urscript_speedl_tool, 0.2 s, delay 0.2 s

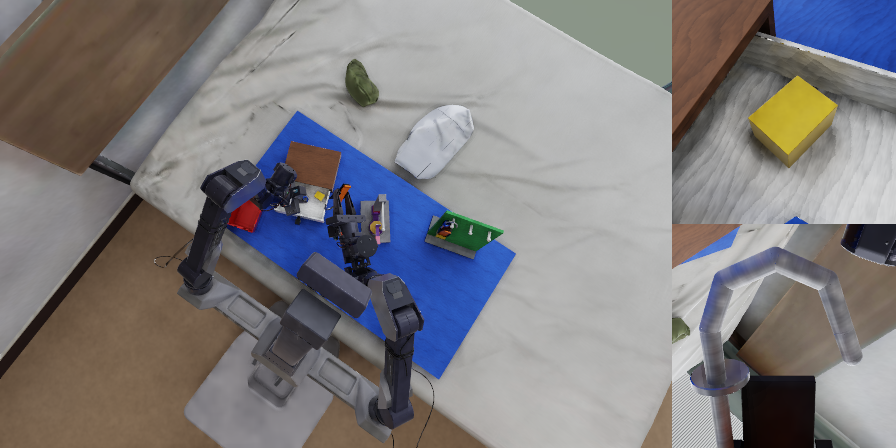R 8 937 234, -17 0 98, -70 -71 -12, 37. L -124 1156 271, 50 86 11, 20 1 -98, 19. Camera 1204, -1 99 16, 100 1 0

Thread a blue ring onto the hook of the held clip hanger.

speedl(in_tool([0.000, 0.000, 0.000, 0.00, 0.00, 0.00]), a=5) # right
rq_move(255) # right
speedl(in_tool([0.040, -0.001, -0.085, -0.01, -0.01, 0.00]), a=5) # left
rq_move(255) # left
